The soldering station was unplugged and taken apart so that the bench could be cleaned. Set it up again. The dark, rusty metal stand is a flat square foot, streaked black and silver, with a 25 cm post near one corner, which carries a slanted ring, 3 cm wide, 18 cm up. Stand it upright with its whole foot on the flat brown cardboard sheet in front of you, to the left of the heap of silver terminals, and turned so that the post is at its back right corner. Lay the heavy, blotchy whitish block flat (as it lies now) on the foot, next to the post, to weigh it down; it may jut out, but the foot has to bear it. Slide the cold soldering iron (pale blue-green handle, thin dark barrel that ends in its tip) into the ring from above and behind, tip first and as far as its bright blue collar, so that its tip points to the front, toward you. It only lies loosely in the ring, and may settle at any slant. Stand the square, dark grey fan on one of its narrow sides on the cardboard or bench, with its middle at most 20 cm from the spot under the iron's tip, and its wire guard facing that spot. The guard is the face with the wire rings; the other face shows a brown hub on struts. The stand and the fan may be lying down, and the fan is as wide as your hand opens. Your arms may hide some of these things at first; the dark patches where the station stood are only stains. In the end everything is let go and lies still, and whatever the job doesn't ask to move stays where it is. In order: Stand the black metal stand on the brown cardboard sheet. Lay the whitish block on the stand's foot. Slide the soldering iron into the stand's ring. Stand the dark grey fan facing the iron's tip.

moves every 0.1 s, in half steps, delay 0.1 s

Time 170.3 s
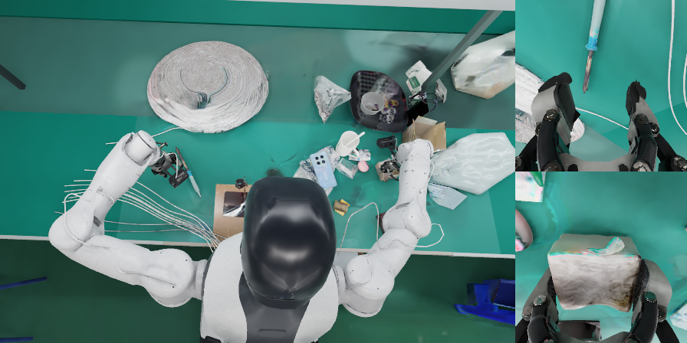C572 R648830358499600504597500522089e620744285 L421798344519598505426518435058e384715270

R500462502
R501454506
R501454506
R501456506
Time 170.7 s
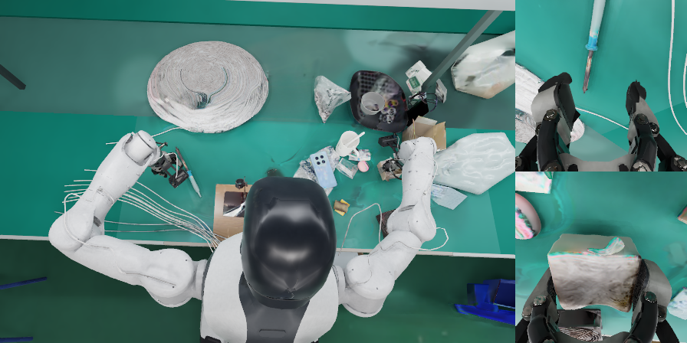C572 R648824357499600503597500522089e622743283 L421798344519598505426518435058e384715270

R501470506
R499484508
R499494506
R498494504
